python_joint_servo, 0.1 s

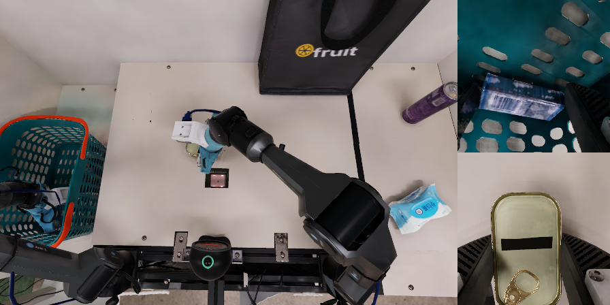R joints 42 120 -90 13 48 -45, 323 75 183, 9 32 -94, 99 -15 5, 53. L joints 52 125 -51 60 22 59, 134 603 22, -18 31 -93, -89 -46 2, 84. Camera 118 -10 844, 28 2 -96, 1 -100 -1
right.servo_j([0.736, 2.100, -1.573, 0.232, 0.845, -0.780])
right.gripper.move(0.053)
left.servo_j([0.913, 2.189, -0.885, 1.043, 0.384, 1.032])
left.gripper.move(0.084)

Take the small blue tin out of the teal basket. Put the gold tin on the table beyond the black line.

right.servo_j([0.735, 2.063, -1.615, 0.216, 0.935, -0.755])
right.gripper.move(0.012)
left.servo_j([0.897, 2.089, -0.875, 0.883, 0.441, 1.190])
left.gripper.move(0.043)
